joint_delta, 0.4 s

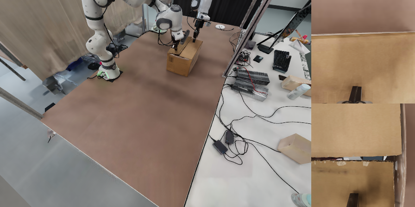R joints 9 10 24 -119 16 136 23, 493 -157 225, 0 30 -95, -2 -95 -30, 0. L joints -16 33 -23 -90 -6 132 -30, 587 64 219, 1 -36 -93, -1 -93 36, 0. Camera 846 -1152 849, -29 50 -82, 87 49 -1

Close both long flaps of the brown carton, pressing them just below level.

R500536501511496526483501 L486504518496524494475500
